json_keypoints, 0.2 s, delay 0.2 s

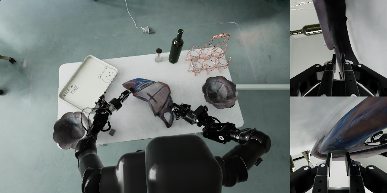R 353 -138 72, 66 65 -38, -56 76 33, 27. L 477 120 76, 67 -71 -19, -3 23 -97, 14. Camera 74 49 1166, 31 -1 -95, -8 -100 -1
{"right": {"points": [274.2, -215.7, 117.5, 366.4, -156.0, 64.0, 340.4, -120.4, 79.1]}, "left": {"points": [396.1, 205.7, 98.0, 476.6, 123.9, 58.8, 477.6, 116.1, 92.2]}}

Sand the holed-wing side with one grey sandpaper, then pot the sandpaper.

{"right": {"points": [267.8, -203.6, 124.5, 348.9, -129.6, 75.0, 336.1, -115.0, 80.0]}, "left": {"points": [392.5, 205.8, 91.9, 471.8, 122.5, 56.2, 472.7, 117.5, 75.5]}}
